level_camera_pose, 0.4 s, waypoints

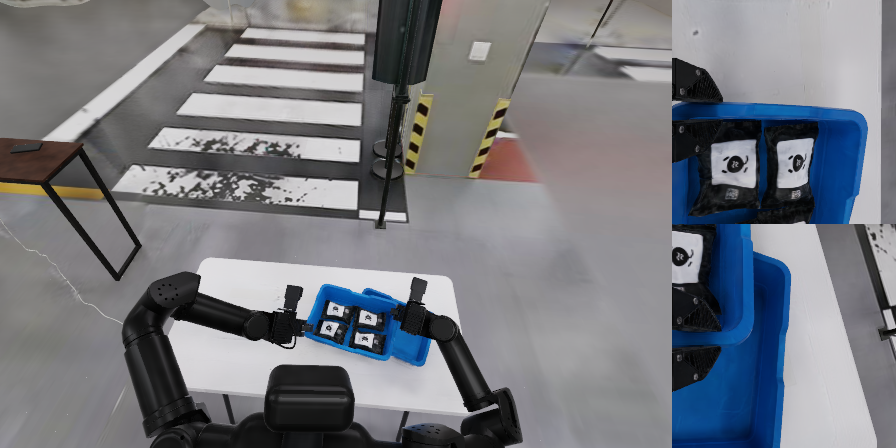R 258 1122 623, -1 85 52, 95 17 -26, 17. L -78 1125 569, 27 86 43, 95 -17 -26, 18. Camera 1293, 2 72 69, 100 -3 0
R565781406499585552595517474017 L481781392527586543595483474018

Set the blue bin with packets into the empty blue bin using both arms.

R601781409505585552591518462000 L515781406532585541591483462000
